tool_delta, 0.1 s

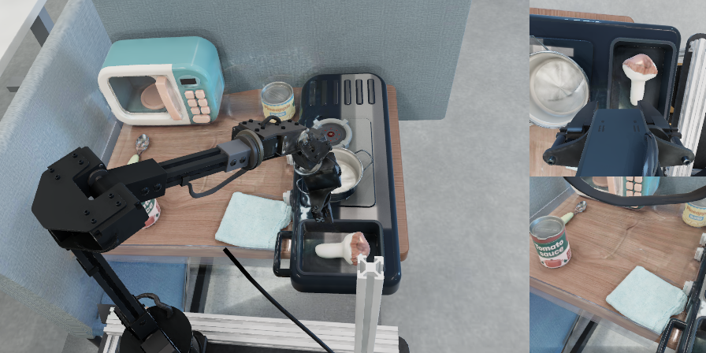R 6 624 418, 19 98 -1, -2 -1 -100, 43. Camera 744, -10 79 60, 99 13 0

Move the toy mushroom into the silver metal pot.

R490515505503517494501
